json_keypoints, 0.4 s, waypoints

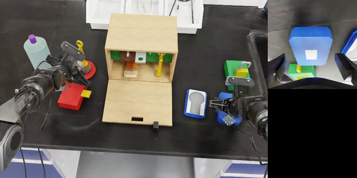R 487 -314 47, 52 -7 -85, 14 99 0, 88. L 605 237 73, 73 -9 -67, 40 86 32, 51. Camera 17 -17 816, 56 4 -82, 7 -100 0
{"right": {"points": [424.9, -305.6, 149.2, 479.5, -367.7, 46.8, 495.0, -260.7, 47.4]}, "left": {"points": [517.1, 247.8, 153.9, 619.4, 267.3, 84.5, 591.3, 206.3, 62.1]}}

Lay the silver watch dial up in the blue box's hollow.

{"right": {"points": [425.0, -305.7, 149.3, 479.6, -367.9, 46.9, 495.3, -260.6, 47.5]}, "left": {"points": [513.9, 249.1, 152.7, 614.9, 264.6, 82.7, 591.0, 211.4, 63.4]}}
